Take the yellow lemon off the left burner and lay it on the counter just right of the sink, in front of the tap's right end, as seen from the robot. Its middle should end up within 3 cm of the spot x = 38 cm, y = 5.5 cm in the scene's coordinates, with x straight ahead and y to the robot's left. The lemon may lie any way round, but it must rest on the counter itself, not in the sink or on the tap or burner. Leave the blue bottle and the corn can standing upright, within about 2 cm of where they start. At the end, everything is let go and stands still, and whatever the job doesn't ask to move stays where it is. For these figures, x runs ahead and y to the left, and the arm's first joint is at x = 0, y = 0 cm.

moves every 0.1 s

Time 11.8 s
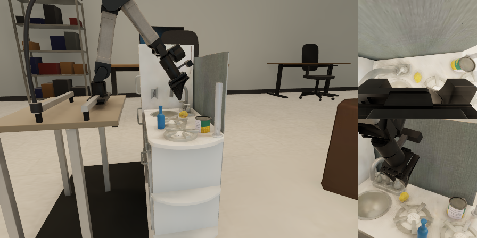C516 R498545502554584506510501400051

R481498493497501506500
R488498495498501504500
R493496496
R495495497
R496495497
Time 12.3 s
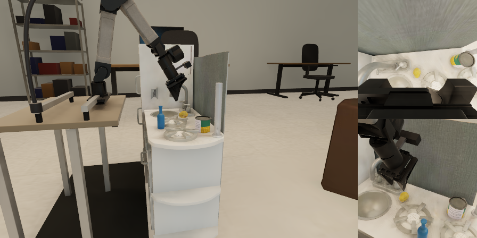C516 R495545501550587505510500401051

R497495497
R498496498
R499498498
hold
R499501498
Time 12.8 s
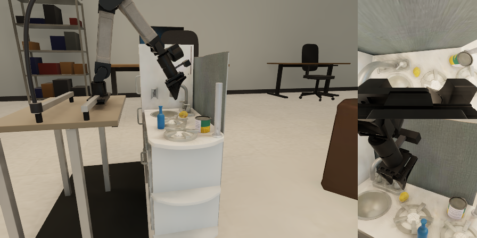C516 R494544501550587505510500400051

hold
hold
hold
hold
hold
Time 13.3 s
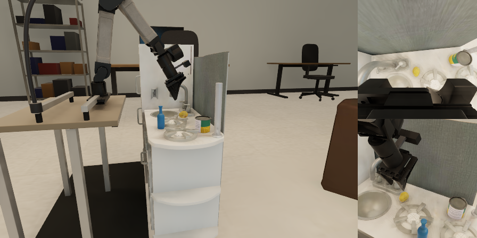C516 R494544500549587504509500400051

hold
hold
hold
hold
hold
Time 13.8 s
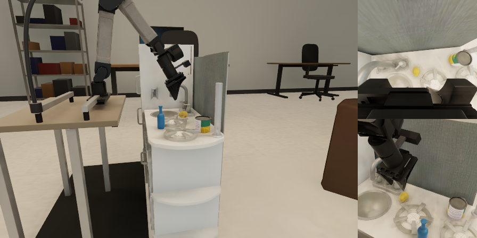C516 R494544500549587504509500400051

hold
hold
hold
hold
hold
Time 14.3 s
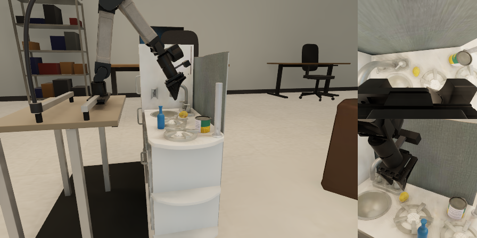C516 R494544500549587504509500400051

done
